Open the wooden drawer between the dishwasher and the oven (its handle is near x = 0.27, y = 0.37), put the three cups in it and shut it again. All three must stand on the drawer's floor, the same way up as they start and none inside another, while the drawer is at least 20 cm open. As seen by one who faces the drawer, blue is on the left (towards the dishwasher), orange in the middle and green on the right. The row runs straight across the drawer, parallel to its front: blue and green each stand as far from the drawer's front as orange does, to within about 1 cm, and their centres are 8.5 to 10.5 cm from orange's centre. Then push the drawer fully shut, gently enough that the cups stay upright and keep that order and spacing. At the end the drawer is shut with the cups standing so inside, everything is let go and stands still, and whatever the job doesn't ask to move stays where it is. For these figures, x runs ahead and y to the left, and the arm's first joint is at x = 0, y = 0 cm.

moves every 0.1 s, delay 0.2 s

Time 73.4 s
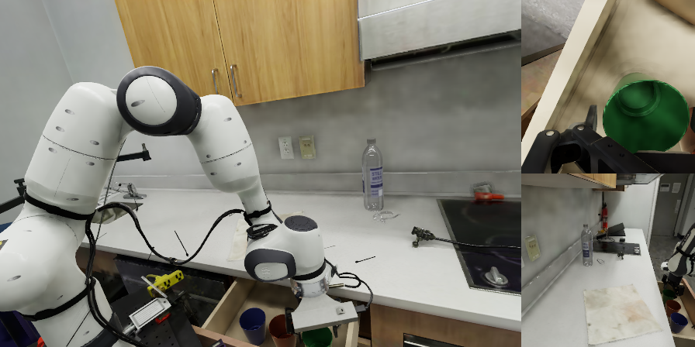C518 R511659376501600500400501495088e454498372

R498500499
R498500499
R498500499
R498491499
R499482499
R499460500501502500500
R498440501502504500500
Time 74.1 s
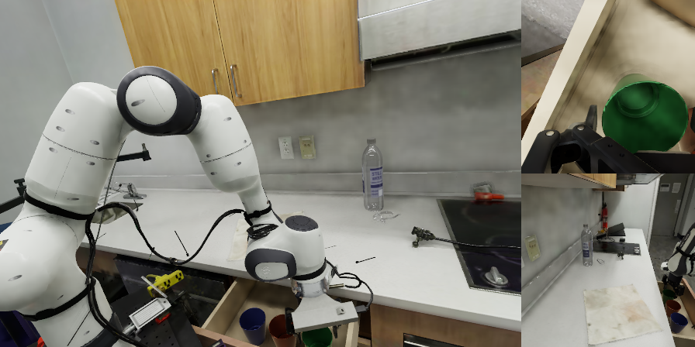C518 R511659376500600500400500495088e453497372

R494427498509516503500
R487421494515527505500
R480430484518533506500
R476442475519533506500
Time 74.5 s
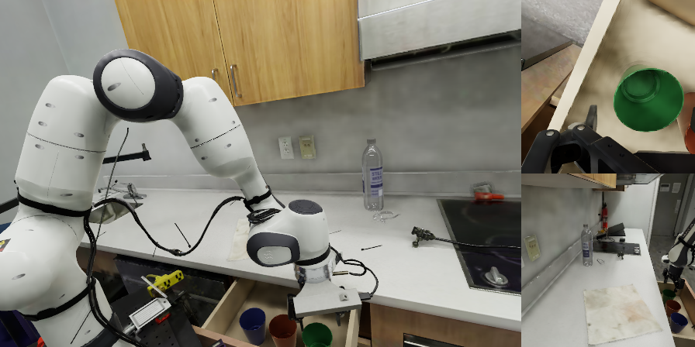C518 R513647376499600504400499503088e447490369

R474460473514526504500
R475474476510519503500
R479485488506510502500
R484491497504505501500
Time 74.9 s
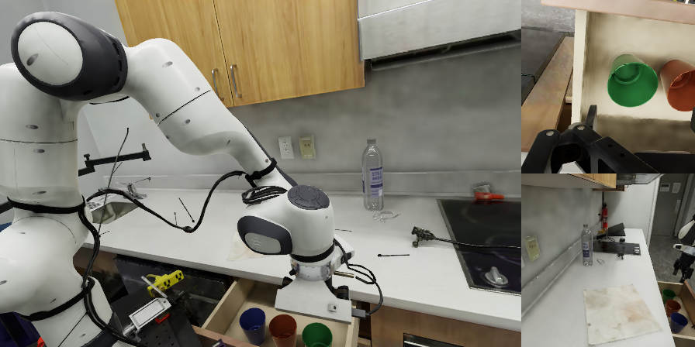C518 R510631369497598521406491533088e438479359

R489494502
R491495503
R492494501
R493494500
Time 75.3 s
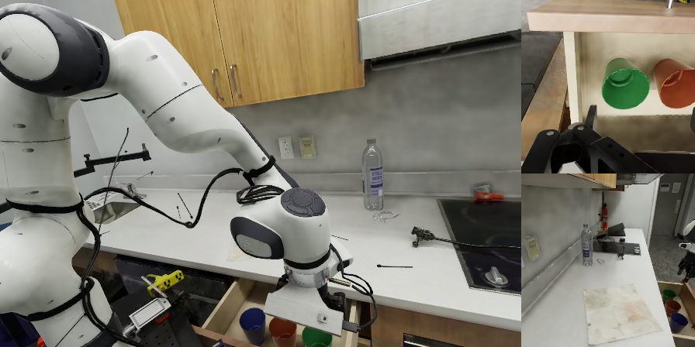C518 R508630367497597524409488539088e435478357

R493494499
R493494499
R493494499
R493494499
R493494499
R494494499
R496495499
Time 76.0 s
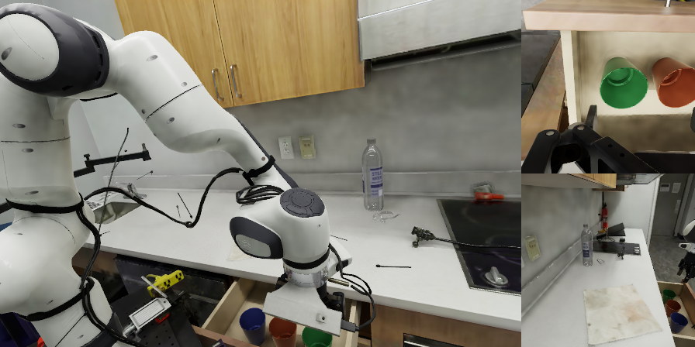C518 R507630367497597525409487539088e435477357

R498497499
hold
hold
R501502500
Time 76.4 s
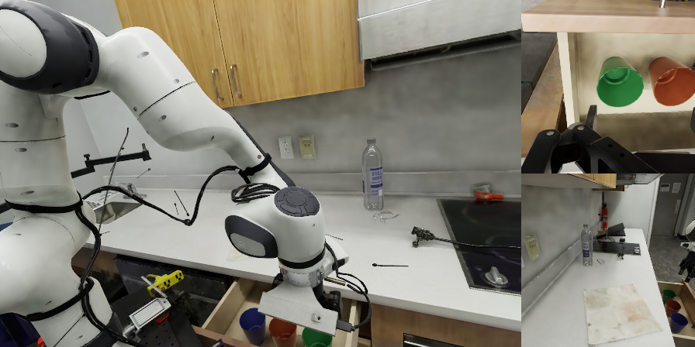C518 R506628367498597526409488539088e433476356

R501502500
R501502500
R501502500
R502502500
R502502500
R502502500
R502502500
R502502500
R499502493500502500460
R497502486501504501460
R492502470502510502460
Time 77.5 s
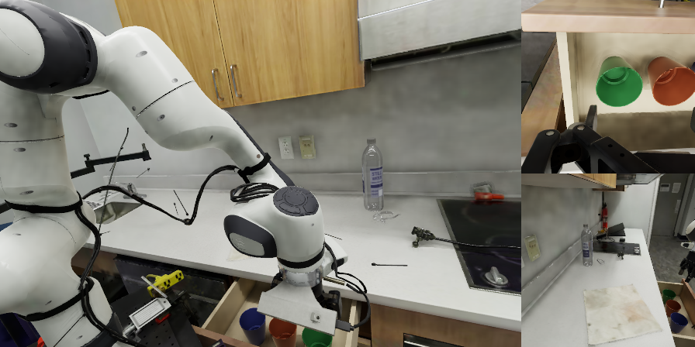C518 R505628367498597526409488539087e432476355

R488501456504514502460
R484504446505517503460
R481505442506518504460
R483514452505518504460
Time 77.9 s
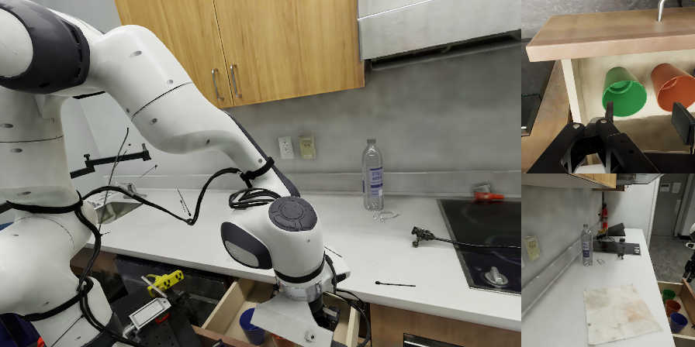C518 R504629361499596527412486546058e432476354

R486522462505516503460
R491540478505517504469
R495555488505518504478
R500565494504516504487
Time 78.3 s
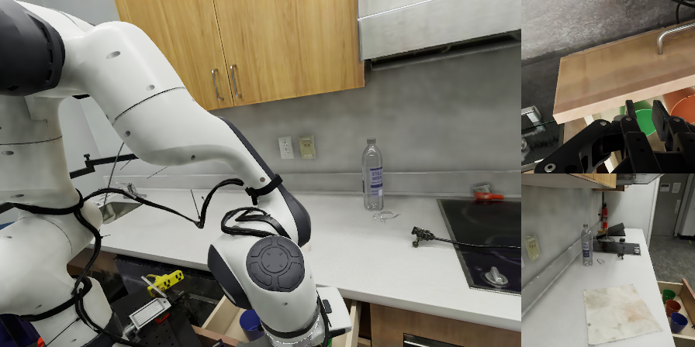C518 R499632344503594533425481563018e434477347

R505571496503514504500
R509564498501509503500
R511555500500505502500
R513539503
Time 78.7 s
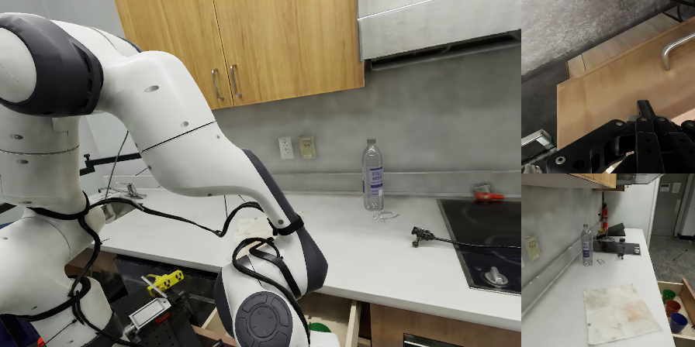C518 R496647343506592538437474573000e445485344

R514526505
R514515506
R513509507499500499500
R514506512502500498500
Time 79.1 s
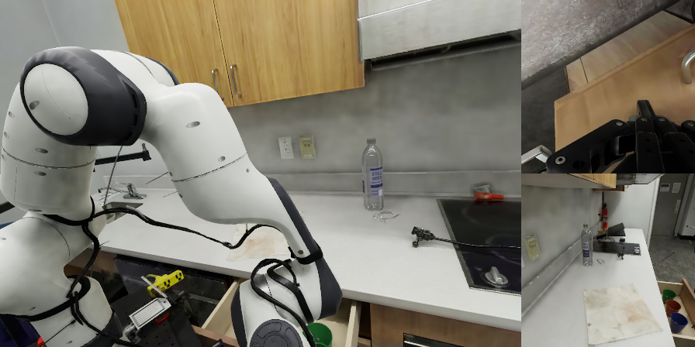C518 R497658345506592540439472574000e454493343

R515506517505500497500
R520506530510499495500
R525506541515499494500
R531506554520499492500
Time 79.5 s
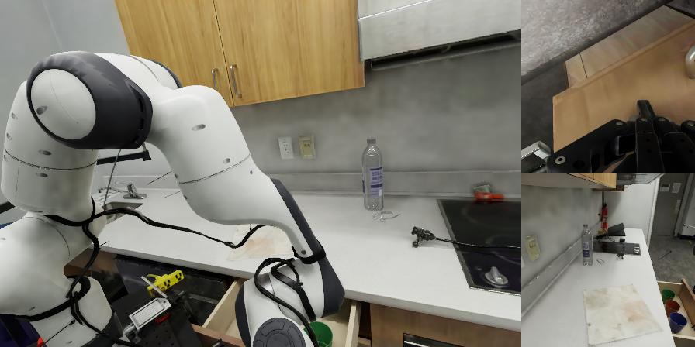C518 R499658348507591541439472574000e455495342

R535505562523498491500
R538505569525498490500
R539504573526498490500
R540504574527498490500
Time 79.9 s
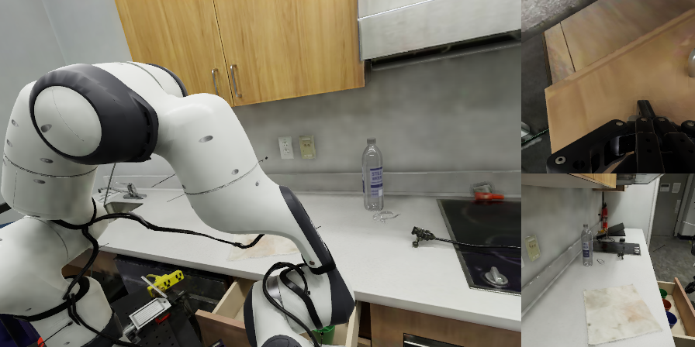C518 R505659360513582556435465568000e457498339

R540504574527498490500
R537505569526498490500
R535507564524498491500
R529508552517499494500
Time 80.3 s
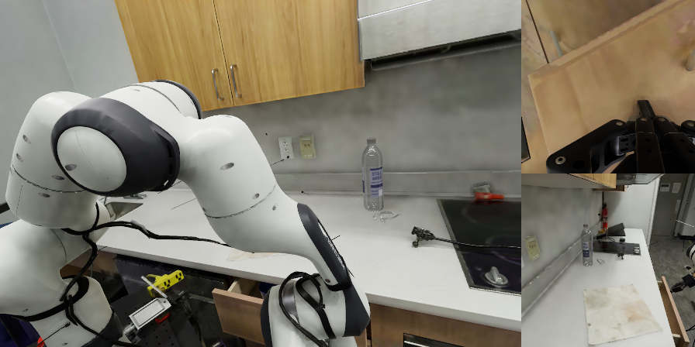C518 R515658380520563575430456556000e462506336

R524509541511500496500
R518509530506500498500
R513509523503500499500
R509509517
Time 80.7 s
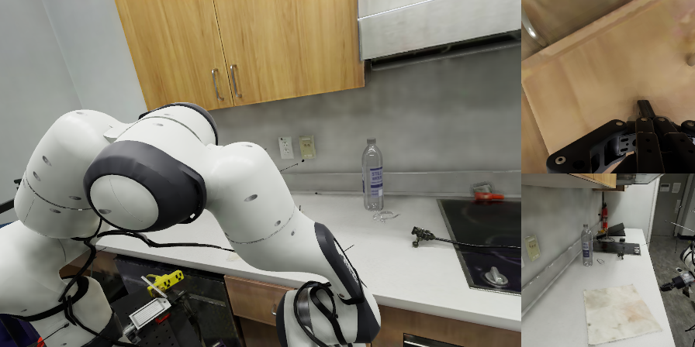C518 R523658395523548585426452547000e466515334

R506509514
R504510513
R504510513
R504510514
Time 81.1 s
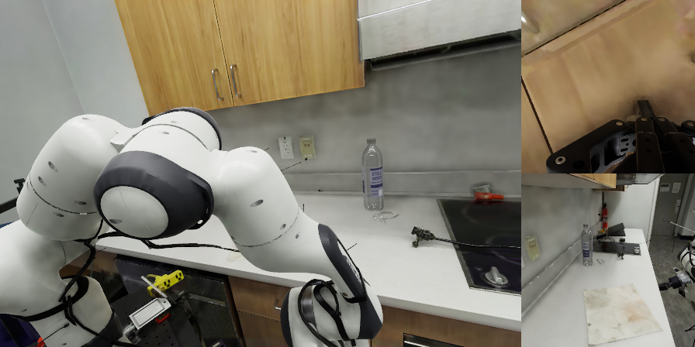C518 R525657399524546585425452547000e467517334

R505510515
R504510514
R504510514
R504510514
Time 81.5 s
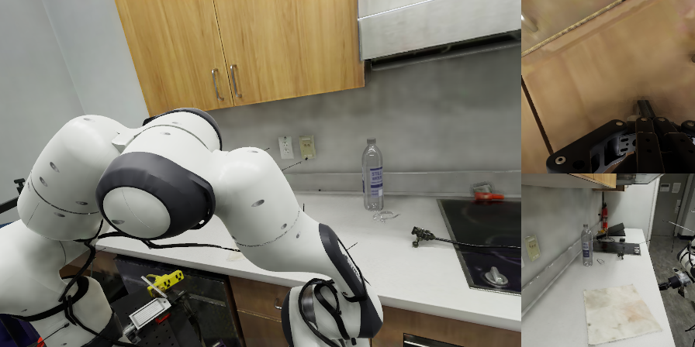C518 R526657399524546586425452547000e467518335

R504510514
R504510514
R504510514
R504510514
R504510514
R501509507499499502540
R498509501499499502540
R492502485499499502540
R486495471500499502540
R482482457500499502540
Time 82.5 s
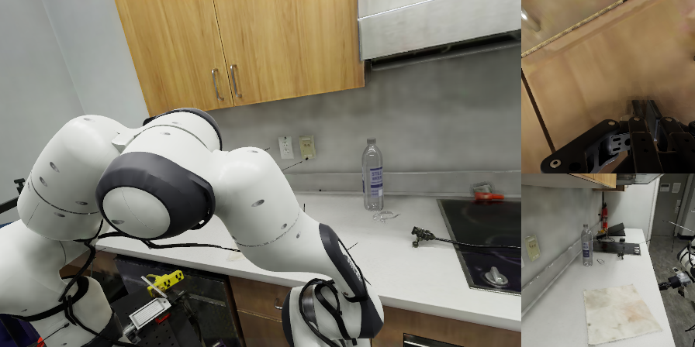C518 R526658399524546585425453547015e467517334

R477470447500498502532
R477467452500498502524
R477468460499498503515
R478475474499497504507
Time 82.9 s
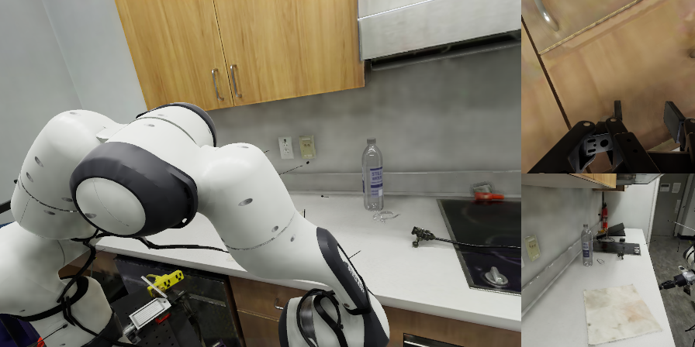C518 R525653388526545585425454548049e465514331

R479482484499497505500
R481490493499497505500
R483496497500497505500
R484500499500497505500
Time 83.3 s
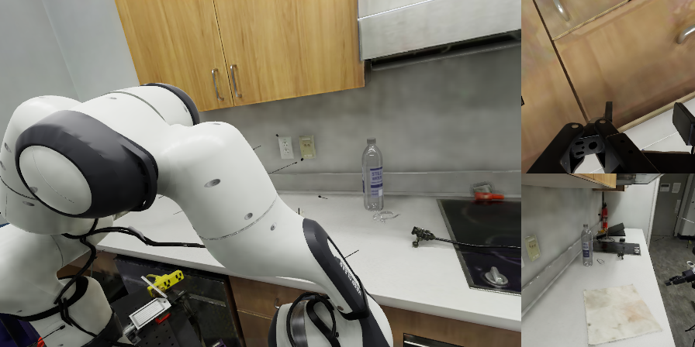C518 R523646378527545585425455548060e460506328

R486501499500497505500
R487502499500497505500
R488501498500497505500
R488501498500498505500
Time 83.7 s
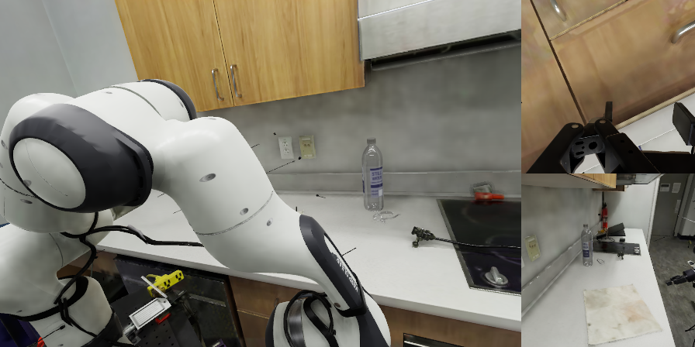C518 R522645378527545585425455548060e459505328

R489501498500498505500
R489501498500498505500
R489501498500498505500
R489501498499498505500
R489501498499498505500
R491501499499498504500
R492501500499498503500
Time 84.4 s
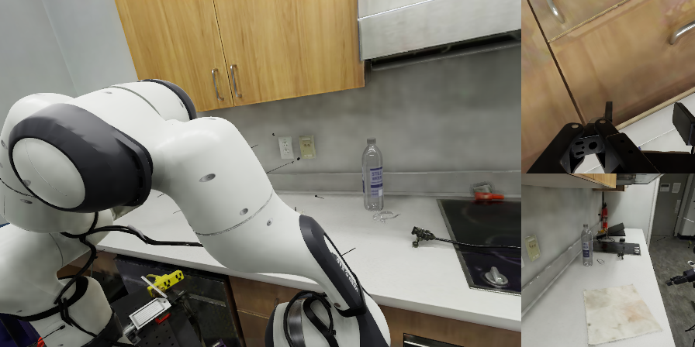C518 R521645378526545585425454547060e459505328

R492501500499498503500
R492501500500498503500
R492501500499498503500
R492501500499498503500
R492501500499498503500
R492501500499498503500
R492501500499498503500
R494501500499498502500
R496500500
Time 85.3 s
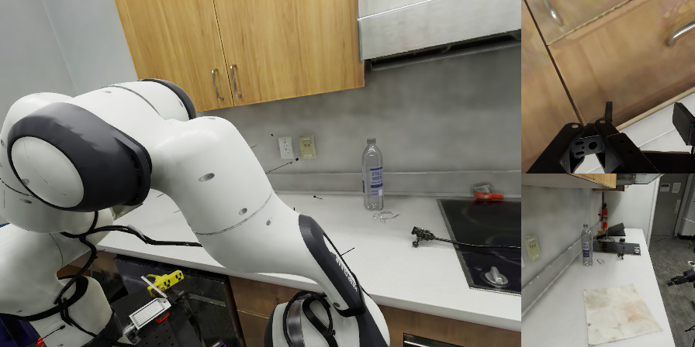C518 R520645378525546585425453547060e459505328

R498500501
hold
hold
hold
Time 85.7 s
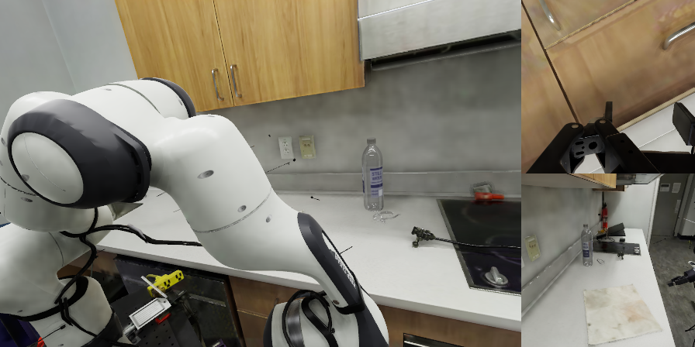C518 R519645378523547585425452546060e459504329

hold
hold
hold
hold
hold
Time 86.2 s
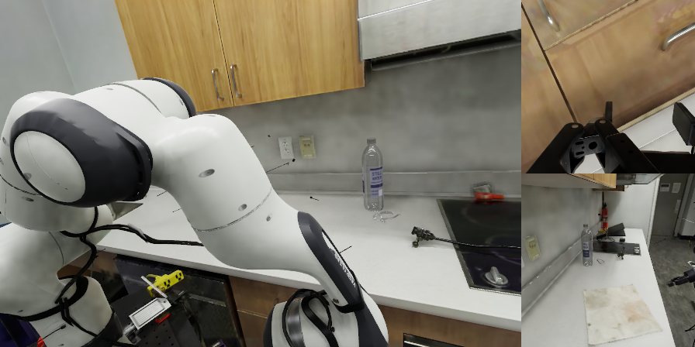C518 R519645378523547585425452546060e459504329

hold
hold
hold
hold
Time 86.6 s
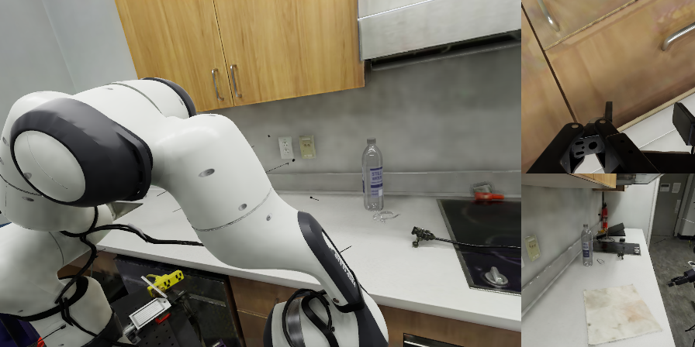C518 R519645378523547585425452546060e459504329

hold
hold
hold
hold
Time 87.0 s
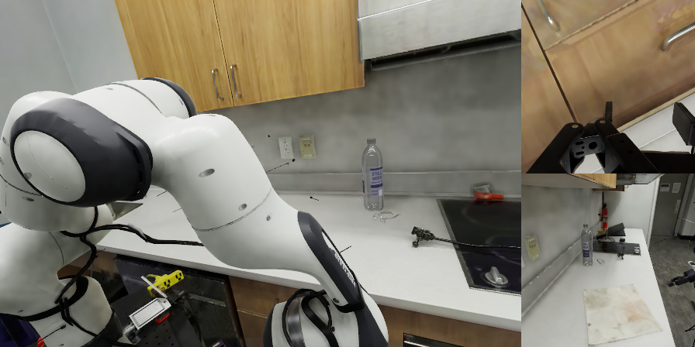C518 R519645378523547585425452546060e459504329

done
